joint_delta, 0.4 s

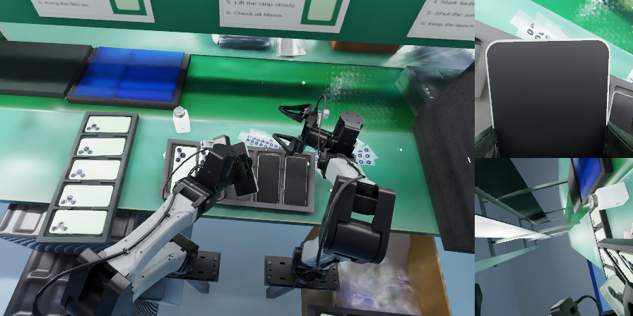R joints -12 87 41 33 -76 90, 359 -81 219, 44 90 -5, -21 5 -98, 98. L joints -29 52 30 -16 -2 -45, 264 31 135, 71 -34 -62, 6 -84 54, 70. Camera -126 16 832, 51 2 -86, 7 -100 1

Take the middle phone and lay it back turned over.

R500500500500500500501 L415580565424311598490
